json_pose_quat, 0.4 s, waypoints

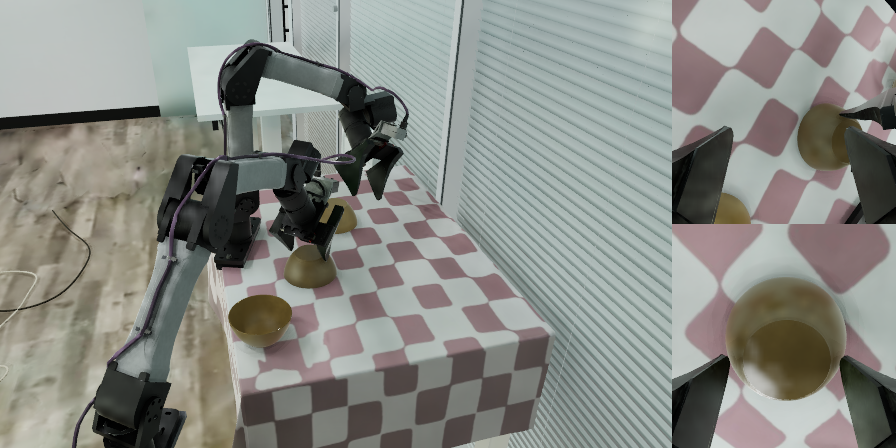R 182 215 65, 22 47 -85, 91 -41 1, 86. L 305 315 162, 41 -70 -59, -58 -69 43, 86. Camera 336 -804 725, -8 86 -50, 100 9 0
{"right": {"position": [0.182, 0.215, 0.065], "rotation": [0.143, -0.806, -0.526, -0.230], "gripper": 0.086}, "left": {"position": [0.305, 0.315, 0.162], "rotation": [0.328, 0.864, -0.215, 0.316], "gripper": 0.086}}

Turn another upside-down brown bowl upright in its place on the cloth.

{"right": {"position": [0.183, 0.215, 0.066], "rotation": [0.144, -0.804, -0.528, -0.232], "gripper": 0.087}, "left": {"position": [0.305, 0.316, 0.162], "rotation": [0.326, 0.865, -0.216, 0.313], "gripper": 0.087}}
